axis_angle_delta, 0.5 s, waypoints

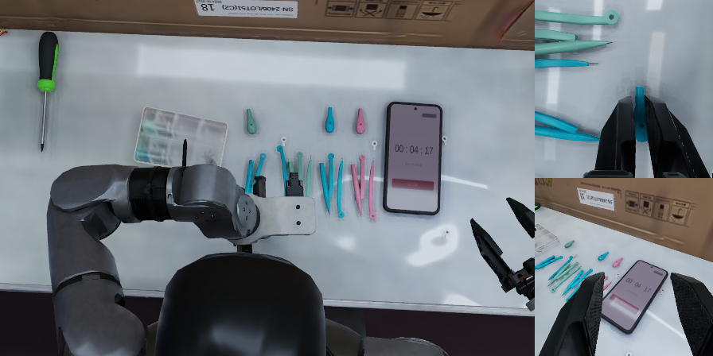R 172 -270 178, 82 52 -24, 53 -85 -3, 46. L 166 -10 21, 2 -30 -95, -100 -8 1, 7. Camera 74 -10 900, 18 1 -98, 4 -100 0

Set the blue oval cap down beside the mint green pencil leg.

right position: 2.0 4.1 -2.7; rotation: -0.35 0.30 0.89 37.8; gripper: 4.5
left position: -0.1 0.1 -0.9; rotation: 0.47 0.09 0.88 0.3; gripper: 2.1
